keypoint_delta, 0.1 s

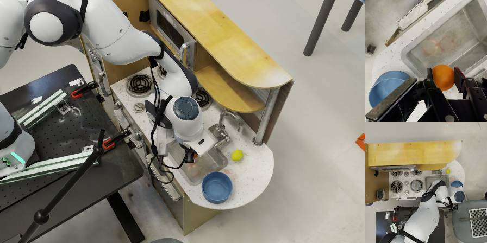R 29 1154 611, 5 99 14, 4 -14 99, 37. Camera 1363, 0 84 54, 100 0 0

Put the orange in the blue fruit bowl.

R532510471515495521507508449
